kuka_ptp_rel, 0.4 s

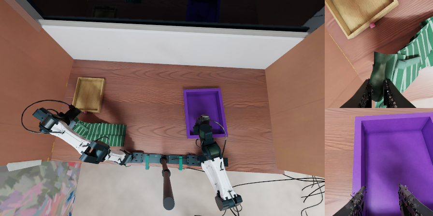R joints 18 43 39 -38 12 11, 252 -211 198, 75 2 -66, 3 -100 0, 37. L joints 59 105 109 -79 7 93, 213 583 246, 24 18 -95, -53 -80 -29, 11. Camera 73 19 1164, 26 1 -97, 4 -100 0

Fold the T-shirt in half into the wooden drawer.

R: GRIP(37.8)
L: PTP_REL {A1 3.65, A2 6.40, A3 9.79, A4 -4.47, A5 5.81, A6 12.45}
L: GRIP(0.0)
